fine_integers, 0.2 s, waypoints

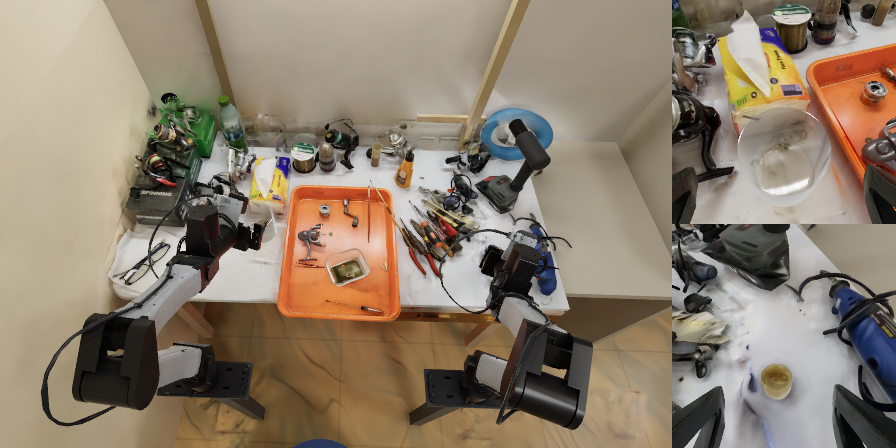R 316 -421 85, 80 -31 -52, -36 -93 0, 64. L 360 247 140, 82 -26 -51, -29 -96 0, 97. Camera -155 0 960, 53 2 -85, 3 -100 0
31630,-42060,8538,25520,-4750,14311,6355,36035,24685,14000,25770,-3836,14670,9738

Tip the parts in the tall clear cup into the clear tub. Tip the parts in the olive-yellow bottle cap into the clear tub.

31636,-42063,8556,25521,-4752,14307,6444,34749,24910,13748,26163,-4099,13830,9808
